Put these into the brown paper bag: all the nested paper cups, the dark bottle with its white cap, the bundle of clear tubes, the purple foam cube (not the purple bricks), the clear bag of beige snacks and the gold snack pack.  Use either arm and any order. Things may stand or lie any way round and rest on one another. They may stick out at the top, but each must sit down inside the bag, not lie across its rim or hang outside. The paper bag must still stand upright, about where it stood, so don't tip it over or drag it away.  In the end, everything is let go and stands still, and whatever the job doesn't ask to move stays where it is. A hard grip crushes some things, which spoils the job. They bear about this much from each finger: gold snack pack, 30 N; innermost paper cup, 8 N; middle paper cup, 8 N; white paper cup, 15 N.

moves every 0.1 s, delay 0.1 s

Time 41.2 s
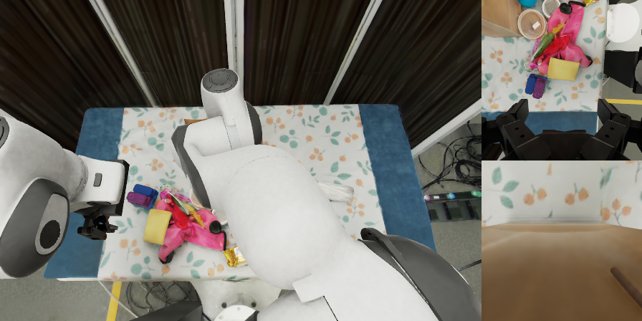C568 R487692336501600500600499503070e521572238 L429647284501600502501502400085e429563164

R500521501
R498510499499500501507
R498504500499500501507
R499501501500500500505
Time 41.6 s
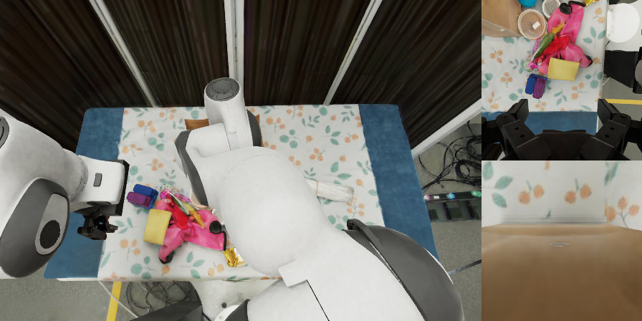C568 R488698336500600500600500503075e519574240 L429647284501600502501502400085e429563164

hold
R499486499
R499470499
R499453497
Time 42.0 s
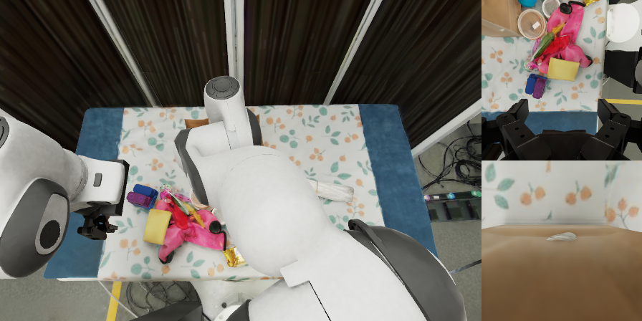C568 R487695337500600500600500503077e520573239 L429647284501600502501502400085e429563164

R500450496
R500452497
R500452498
R499451498
